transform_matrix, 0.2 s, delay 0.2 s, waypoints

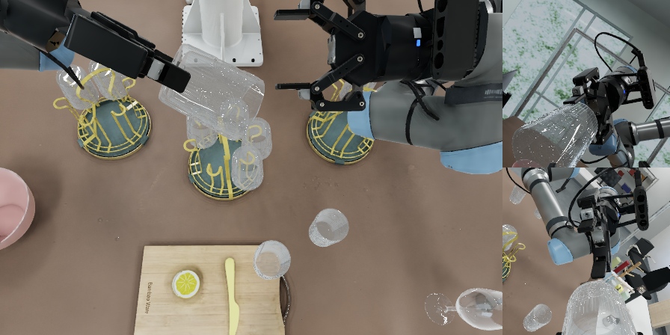R 597 -59 532, 22 85 -47, 75 16 64, 66. L 565 53 534, 2 -100 -1, -82 -2 57, 75. Camera 834 -16 815, -40 9 -91, 7 100 7
right matrix: -0.625 0.749 0.222 0.597 0.496 0.161 0.853 -0.059 0.603 0.643 -0.472 0.532; gripper: 0.066
left matrix: 0.571 -0.820 0.016 0.565 0.004 -0.017 -1.000 0.053 0.821 0.571 -0.007 0.534; gripper: 0.075

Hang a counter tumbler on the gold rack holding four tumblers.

right matrix: -0.544 0.778 0.315 0.595 0.723 0.243 0.647 -0.071 0.427 0.580 -0.694 0.543; gripper: 0.026
left matrix: 0.822 -0.569 -0.013 0.565 -0.012 0.005 -1.000 0.053 0.569 0.822 -0.003 0.542; gripper: 0.087
